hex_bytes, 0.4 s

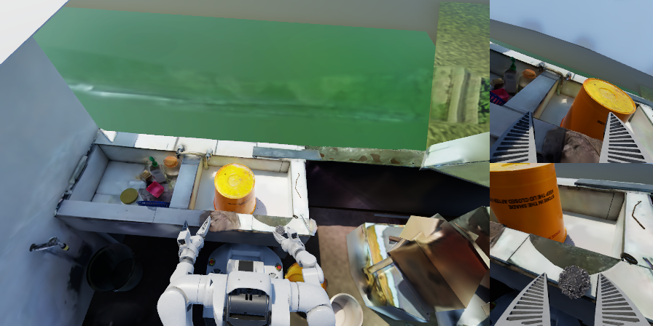R 253 1412 477, -22 67 70, 96 1 29, 81. L -210 1228 464, 4 40 92, 95 -29 8, 119. Camera 1453, 2 83 56, 100 -3 0

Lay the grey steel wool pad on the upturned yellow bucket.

78A7FD8D58057FC7F261180080080080080080002F
